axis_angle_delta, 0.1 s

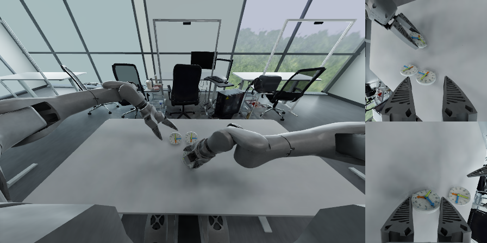R 248 -14 48, 38 30 -88, 74 47 48, 96. L 385 116 112, 7 -48 -88, -23 85 -48, 110. Base. Camera -115 25 576, 81 0 -59, 0 -100 0

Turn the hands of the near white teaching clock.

right position: -0.1 0.1 0.0; rotation: 0.20 0.96 0.22 0.1; gripper: 6.9
left position: -0.1 0.1 0.4; gripper: 11.2
base: 0.0 0.0 0.0
